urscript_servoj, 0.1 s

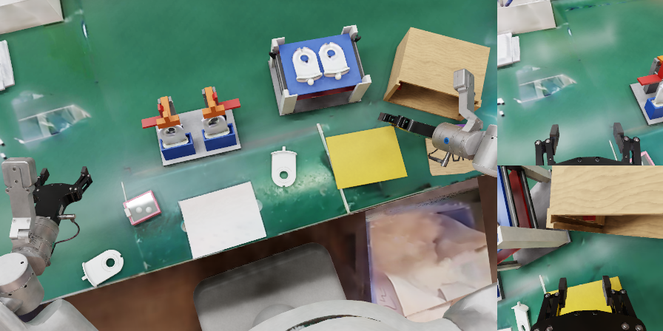R joints -26 80 -15 -97 123 13 0, 388 -392 56, 63 31 -72, -34 -72 -60, 45. L joints 1 10 -23 -115 23 53 -58, 468 317 186, 77 -23 -59, -28 -96 0, 71. Camera 173 37 1036, 22 -8 -97, -33 -94 0
servoj([-0.4475, 1.3892, -0.2546, -1.6876, 2.1529, 0.2318, 0.0022]) # right
rq_move(92) # right
servoj([0.0236, 0.1810, -0.4043, -2.0066, 0.3975, 0.9289, -1.0140]) # left
rq_move(0) # left

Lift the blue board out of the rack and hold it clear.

servoj([-0.4359, 1.3028, -0.2564, -1.7160, 2.1505, 0.1677, 0.0200]) # right
rq_move(89) # right
